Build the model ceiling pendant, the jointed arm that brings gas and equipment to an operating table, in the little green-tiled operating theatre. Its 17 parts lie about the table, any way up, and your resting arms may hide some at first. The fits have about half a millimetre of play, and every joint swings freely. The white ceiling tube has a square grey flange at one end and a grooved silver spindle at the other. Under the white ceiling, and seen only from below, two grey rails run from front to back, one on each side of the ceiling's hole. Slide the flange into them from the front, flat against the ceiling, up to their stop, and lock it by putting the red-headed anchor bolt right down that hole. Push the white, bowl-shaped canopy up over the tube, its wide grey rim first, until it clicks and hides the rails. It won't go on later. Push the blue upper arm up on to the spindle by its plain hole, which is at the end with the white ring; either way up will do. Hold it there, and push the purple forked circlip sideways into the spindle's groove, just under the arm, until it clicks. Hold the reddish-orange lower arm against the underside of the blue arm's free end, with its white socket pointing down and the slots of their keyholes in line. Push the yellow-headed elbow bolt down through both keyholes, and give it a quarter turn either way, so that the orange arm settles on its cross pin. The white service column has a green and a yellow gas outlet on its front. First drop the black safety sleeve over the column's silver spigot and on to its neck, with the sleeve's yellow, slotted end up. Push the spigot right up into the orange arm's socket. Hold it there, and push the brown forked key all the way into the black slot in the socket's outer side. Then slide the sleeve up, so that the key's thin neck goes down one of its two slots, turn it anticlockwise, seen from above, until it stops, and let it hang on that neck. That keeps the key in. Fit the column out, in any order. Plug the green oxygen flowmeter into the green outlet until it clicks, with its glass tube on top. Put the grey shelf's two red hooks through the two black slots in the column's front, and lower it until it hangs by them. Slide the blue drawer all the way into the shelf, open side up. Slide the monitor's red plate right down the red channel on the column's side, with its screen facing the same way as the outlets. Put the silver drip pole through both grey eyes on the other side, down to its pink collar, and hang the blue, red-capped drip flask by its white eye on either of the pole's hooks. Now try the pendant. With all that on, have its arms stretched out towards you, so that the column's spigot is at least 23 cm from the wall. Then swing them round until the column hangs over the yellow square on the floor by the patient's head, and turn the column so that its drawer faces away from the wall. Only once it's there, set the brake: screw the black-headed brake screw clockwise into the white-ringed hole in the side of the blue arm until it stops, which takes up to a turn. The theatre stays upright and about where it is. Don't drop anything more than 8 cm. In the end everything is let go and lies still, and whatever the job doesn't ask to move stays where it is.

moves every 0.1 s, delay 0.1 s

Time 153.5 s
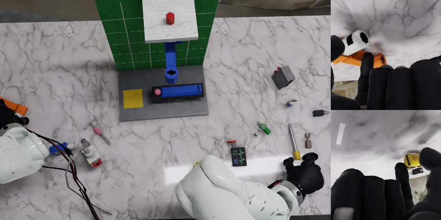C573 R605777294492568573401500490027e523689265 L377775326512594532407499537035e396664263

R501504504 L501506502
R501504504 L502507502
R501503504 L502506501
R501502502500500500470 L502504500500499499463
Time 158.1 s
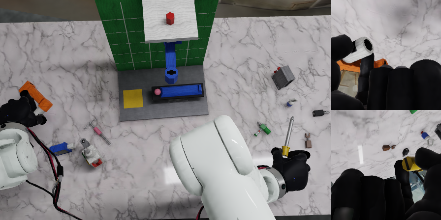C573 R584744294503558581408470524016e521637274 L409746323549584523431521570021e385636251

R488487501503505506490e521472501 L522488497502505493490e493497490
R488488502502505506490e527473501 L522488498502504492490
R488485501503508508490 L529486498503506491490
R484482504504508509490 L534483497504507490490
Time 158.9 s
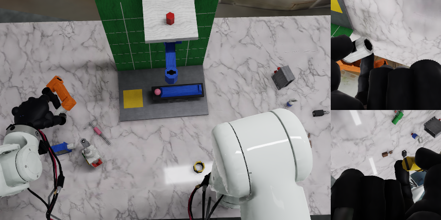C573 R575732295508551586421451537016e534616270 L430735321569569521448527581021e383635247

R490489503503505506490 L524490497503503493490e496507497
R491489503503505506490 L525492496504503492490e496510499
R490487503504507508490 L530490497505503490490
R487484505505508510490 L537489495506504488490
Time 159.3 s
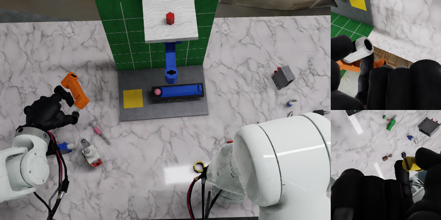C573 R571727296511547587430441541016e540608267 L440731321577559523455527585021e382637247

R491489503503504507490 L524493496503503493490
R491489504503504507490 L524494495503502493490
R490487503504506508490 L531491496506502490490
R488484506506507509490 L537491494507502488490
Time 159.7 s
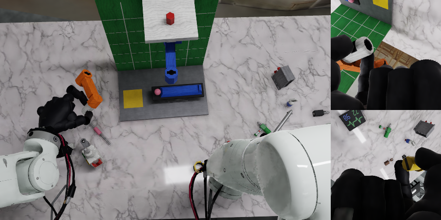C573 R567722298514544589441432543016e546602262 L451726321584547525460524588021e383641250

R487484506506508510490 L537493493507502489490
R487483507506508511490 L538493493507502488490
R488484506506507510490 L535495493506501489490e509526512
R488485506506507510490 L535496493507500489490e510532511
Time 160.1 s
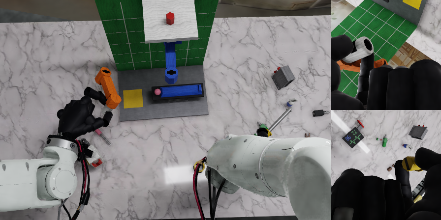C573 R562716299518539590456422543016e554597257 L465723319591531528465520592021e388649256

R488484507507507511490 L536495492508499488490
R490485507507506510490 L533497492506500489490
R490485507507507509490 L534499492507500489490
R489484507507508510490 L536498492509499488490e517546504
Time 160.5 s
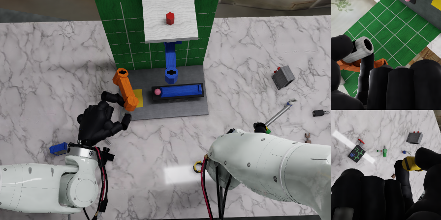C573 R559710301523534591471413540016e561593252 L477720317594514533466513593021e393662260

R489486507506506509490 L532500491507499490490e508551492
R490485508507506510490 L528502492506497490490
R489484508508507511490 L532501491508496488490
R491486507507506509490 L528503491506496489490e515561473
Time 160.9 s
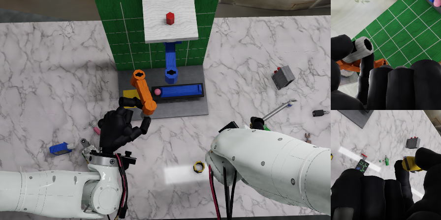C573 R554704304528529592488406533016e568592247 L491718314594495534466505594021e399682257

R491487506507506509490 L526508490505495489490
R490486507508507510490 L530507489507495489490
R491487507507506509490 L528509488505496490490
R490486508507507510490 L526510488506498489490e534541470
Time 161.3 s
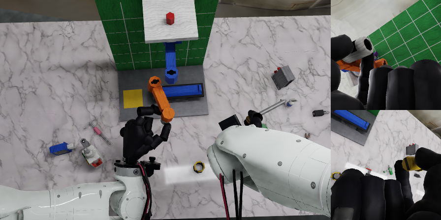C573 R551699306533524591503403525016e575593244 L503720310590479538462500592021e410703247

R489483509509509512490 L529509487508499488490e540537470
R492488507507506508490 L520510491504499492490
R492488507507506509490 L503503499500508498490
R490485508509508512490e509501493 L491496505500516500490e471491495
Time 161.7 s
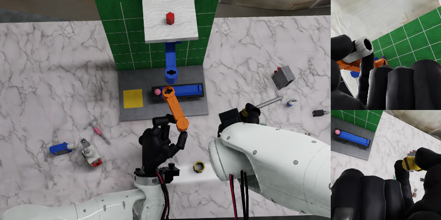C573 R548694309540520590518403514016e581594242 L510722306589467532466498594021e417712240

R488482510511510513490e508501493 L486492507501519501490e465487495
R488481511511510513490 L484492506500518500490
R488483510511510513490 L487488508500515500490
R488484510511510513490e503501498 L491484511501513500490
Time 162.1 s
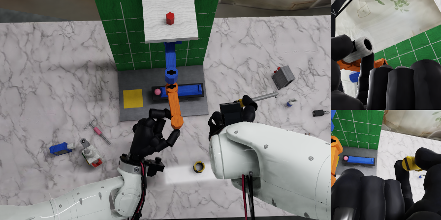C573 R543686313550515585538407495016e584595241 L505720309594468508491498600021e407707240

R487485510511510513490e495496498 L496488507501507500490
R489482511511510512490 L497494503
R488483510511510512490
R488484511511510513490
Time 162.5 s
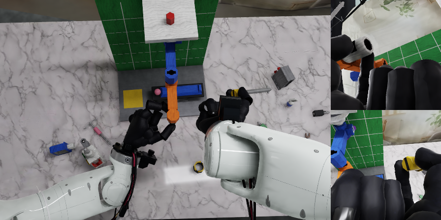C573 R539680316560513579551418475016e584595241 L504717310595468502497497600021e403703242

R488485511510511513490e490495503
R488485511510511513490e486494503
R488483512511511512490
R489485511510512512490
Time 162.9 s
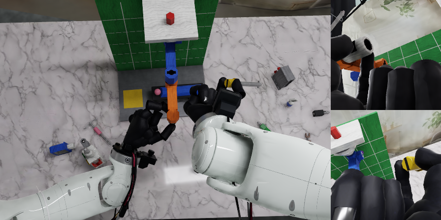C573 R534674320570516570560433455016e581595243 L504717310595468502497497600021e403703242

R488486510510512512490
R488486510510512512490
R492492507506507508490
R493493506504506507490
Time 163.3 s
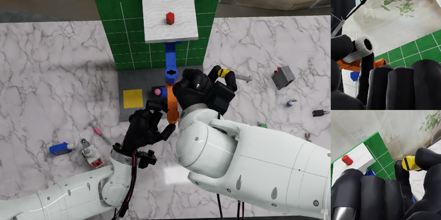C573 R530670323577519561561448439016e576594245 L504717310595468502497497600021e403703242

R493493506505508508490
R492491507506507507490
R495495505503504504490
R496496504502504504490
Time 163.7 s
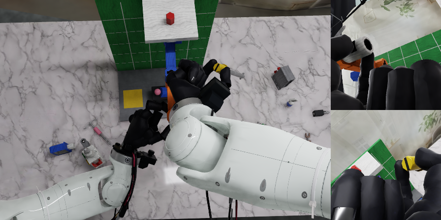C573 R528667324580523555559457432016e573594247 L504717310595468502497497600021e403703242

R495495504503505505490
R494494505504506506490
R495494505504506506490
R495495504503505505490
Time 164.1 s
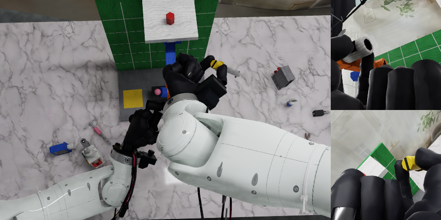C573 R526665325583527549556464426016e571594249 L504717310595468502497497600021e403703242

R497497503502503503490
R499499502
hold
hold
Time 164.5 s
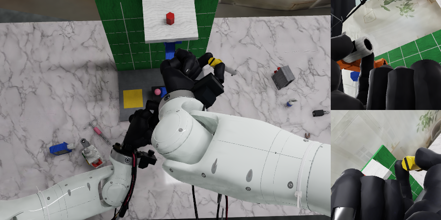C573 R525665326583528548555466424016e570594250 L504717310595468502497497600021e403703242

hold
R495495504503506506490
R490491506505512511490
R485489508506513513490
R485489508506513513490
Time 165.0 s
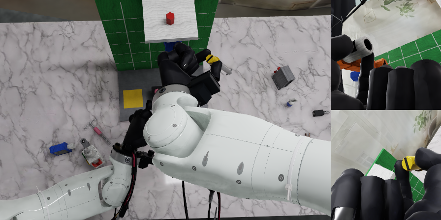C573 R522662328585537538548477415016e566595252 L504717310595468502497497600021e403703242

R485490507505514513490
R484491506504514514490
R483493505503514514490
R482494504502514514490
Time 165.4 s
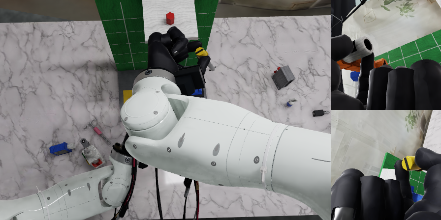C573 R516659329583551523532489406016e559596255 L504717310595468502497497600021e403703242

R481496503501513514490
R481497502500513514490
R482499501499513514490
R483499500499511512490
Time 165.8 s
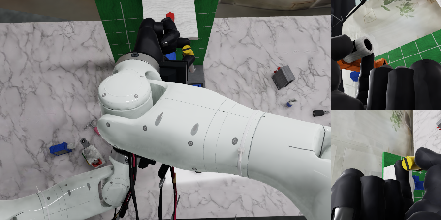C573 R509659329574567507516494401016e553598259 L504717310595468502497497600021e403703242

R486500500500509509490
R491502502500506506490
R495505504499503504490
R496505504499503503490
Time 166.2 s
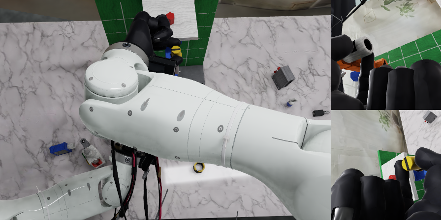C573 R505659330568573500507494400016e550600261 L504717310595468502497497600021e403703242

R496506504500503503490
R496505504500503503490
R497505504500502503490e494499499
R498503502e495498498
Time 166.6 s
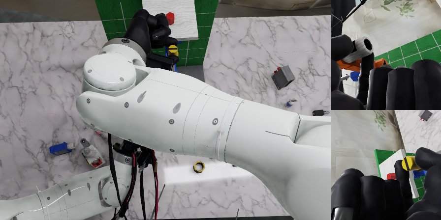C573 R503662331564576497504493400016e548601262 L504717310595468502497497600021e403703242

R501499502
R501499501
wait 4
R501502502502501500490 L500497500
R502504503504501500490 L499494499499500500490
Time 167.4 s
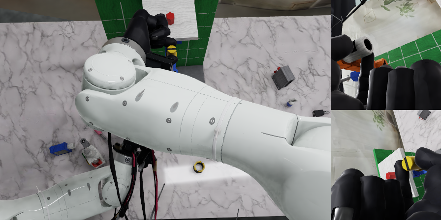C573 R504662332564577498503495400016e547601261 L504716310595468502497497600021e403703241

R502505502503500499490 L499494500
R501506500 L499494501
R499507500 L500494501
R499508499 L500496501
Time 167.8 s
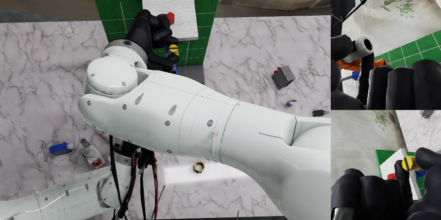C573 R504663332564577500502498400016e547601262 L504715309595468502497498600021e402702241

R499508499 L500498501
R500505500 L500499502
R500503500 L500499502
L500499502
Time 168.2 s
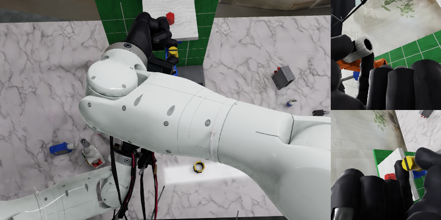C573 R504665332564576500503498400016e547601262 L504714310595468502497498600021e402702241

L500499501
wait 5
R499504499
R499507499 L499499500
R499506499
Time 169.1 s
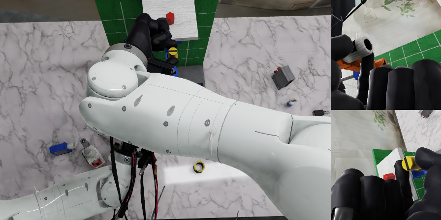C573 R504667332564576500503498400016e547602262 L504714310595468502497498600021e402702241

R500506500
R500506500
R500508500
R499506500
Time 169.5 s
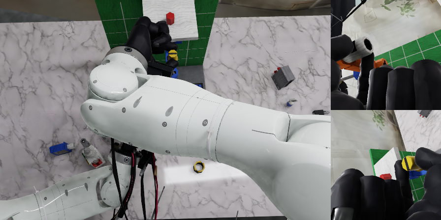C573 R504669332564576500503498400016e546603263 L504714310595468502497498600021e402702241

R499504500
hold
hold
hold
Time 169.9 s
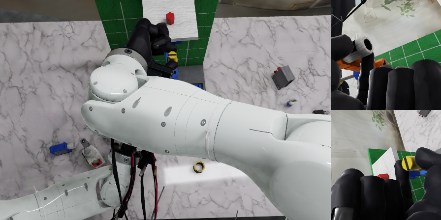C573 R504670332565576500503497400016e546603264 L504714310595468502497498600021e401702241

hold
R500503500
R500505500
R500508499
R500508499
R500508500
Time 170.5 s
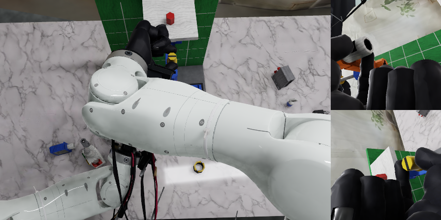C573 R504673332564576500503498400016e545604264 L504714310595468502497498600021e401702241

R500507500
R500508500
R500508500
R501505500
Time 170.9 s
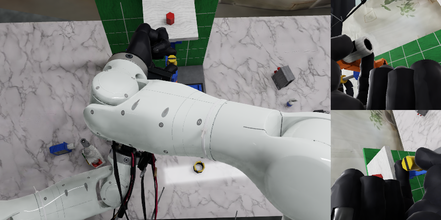C573 R504675332564576500503498400016e545605265 L504714310595468502497498600021e401702241

R501502500
hold
hold
hold
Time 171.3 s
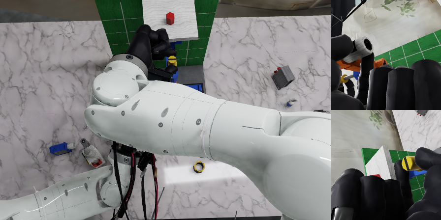C573 R504676332565576500503498400016e545605265 L504714310595468502497498600021e401702241

hold
R500502499
R500504499 L501500499
R500507500
R500508500
R500506499
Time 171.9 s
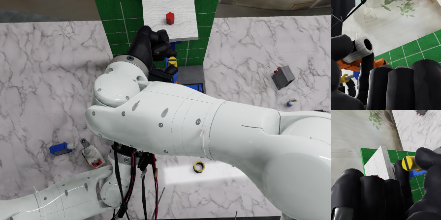C573 R504677332564577500503498400016e545605265 L504714310595468502497498600021e401702241

R501508499
R501511499
R501511499
R501510499
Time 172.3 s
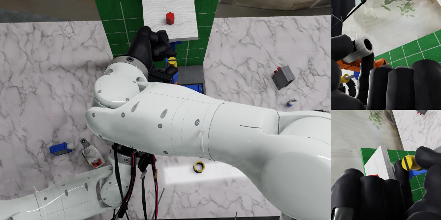C573 R504677332564577501502499400015e545606266 L504714310595468502497498600021e401702241

R501509498
R500508498
R500508498
R501507498
R501506498
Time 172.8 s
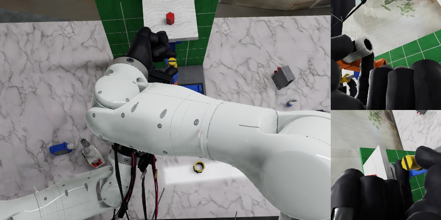C573 R504678332564577501503499400015e544606266 L504714310595468502497498600021e402702241

R500505498
R500504498
R500503498
hold
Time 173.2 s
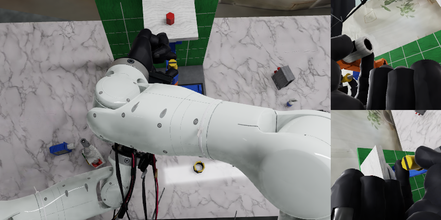C573 R504680332565576500503498400015e544607266 L504714309595468502497498600021e402702241

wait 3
R500503500
R500505500
R500508500
R500508500
R500507500
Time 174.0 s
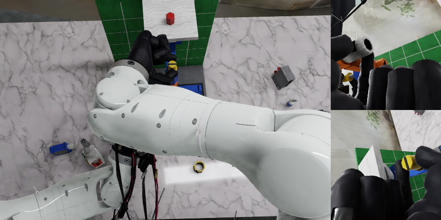C573 R504682332564577500503498400015e544607267 L504714310595468502497498600021e402702241

R500507500
R500508500
R500507500
R500504500
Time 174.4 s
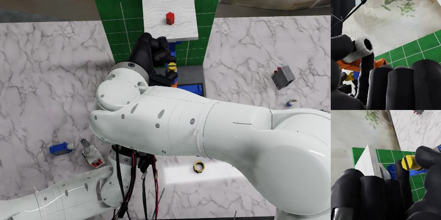C573 R504684332564577500503498400015e543608268 L504714310595468502497498600021e402702241

hold
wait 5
R500503500 L500500500
R500506500 L500499500
R500505500
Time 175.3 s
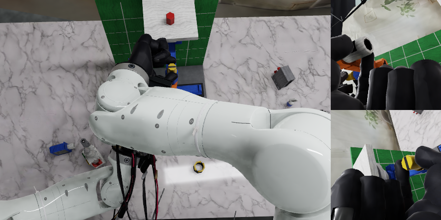C573 R504686332564576500503498400015e543609268 L504714310595468502497498600021e402702241

R500505500
R500506500
R500507500
R500504500
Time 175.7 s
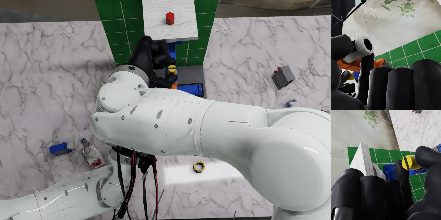C573 R504688332565576500503498400015e543610269 L504714310595468502497498600021e401702241

hold
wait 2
R500501500500492500490 L501500500500499500490
R499501499500485500490 L502500500500497500490
R500501498500482499490 L504500500500496499490
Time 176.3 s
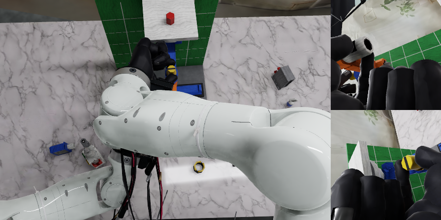C573 R503688332564576507513498401015e546609268 L504714310595468504495498600021e402703241

R500501498500482499490 L504500500500495499490
R501501498500482499490 L504500500500495500490
R501501498500482499490 L504500500500496500490
R501501498499482499490 L504500500499496499490
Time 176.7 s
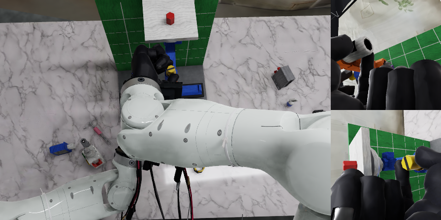C573 R503688332561575524538499408015e555607266 L506714310594468510489498599021e405705241

R501501498499481499490 L504500500500496499490
R501501498500482500490 L504500500500495500490
R502501497500482500490 L504501500500495500490
R502501497500482499490 L504500500500496499490
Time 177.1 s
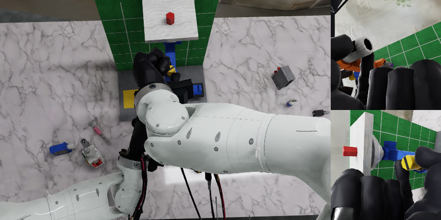C573 R503688332553575540561499421015e565606263 L507713310593467516482498598021e407707240

R502501498500482499490e528503493 L504500500500496500490e508510490
R502502497499482499490e527505493 L503501500500495500490e509511488
R501502497499482499490 L503501501499495499490
R502502497500482499490 L504501501500496499490
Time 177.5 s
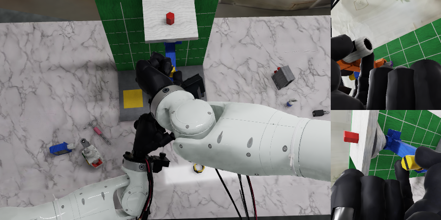C573 R503688332541574553580498440015e575606261 L509713310592467521477498597021e410710238

R502502497500482499490 L504501501500496500490
R502502497499490499490 L502501500e506507492
R502501498499497500490 Le503505492
R500502498
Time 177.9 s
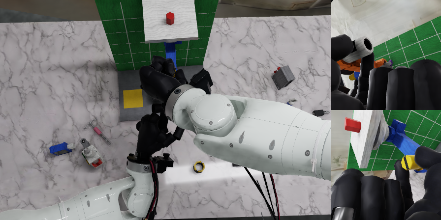C573 R503688331533574559588499452015e580607258 L510713310591467524474497596021e413712237

R500502498
R500502498
R500502498
R500502498
R500502498
R500502498
R500502498
R500502498
R500502498
R500502498
R500502498499492499490 L501500501500498500490
R500502497499485499490 L503500501500496500490
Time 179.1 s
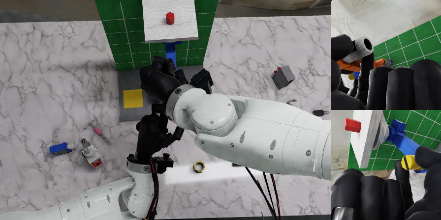C573 R503688331531574560590498456015e582607258 L509714311591467526472498596021e414713235

R502502497499482499490 L504499501500496500490
R503502497499482499490 L504499501500496500490e512509489
R503502498499482499490 L504500501500496499490e513511486
R502502498499482499490 L503500501500495499490
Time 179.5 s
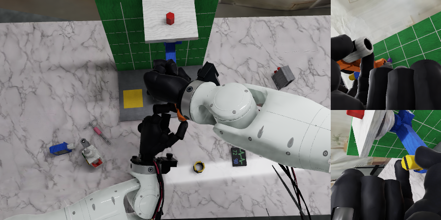C573 R503688331515573566598498480015e586609256 L511713311589467530467498594021e417715234

R502502498498482499490 L503500501500495500490
R502502498498482499490 L503500501500495500490
R503502498499483499490e507511503 L504500502500496500490e513508488
R503502498499483499490e506511505 L503500502500496500490e514509485
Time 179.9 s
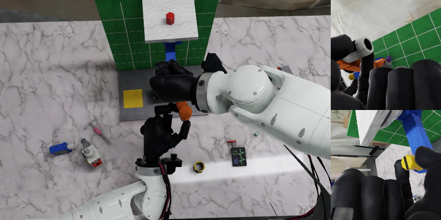C573 R503688331499574568600496505015e588611256 L512713311588467536461497592021e422717231

R502502498499482499490 L502500502499495499490
R502502498499481499490 L502500502499495499490
R502502499499482499490 L502499502500495500490
R502502499499482499490 L502499502500495500490e515506488
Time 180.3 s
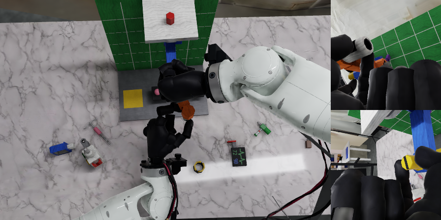C573 R504688330482574565595496530015e588615259 L514714312585467541456498590021e427720227

R502503499500482499490 L503499502500495500490e517507485
R502503499500481499490 L502500503500495499490
R502502499499489499490 L501500502500497499490
R502502499499496499490
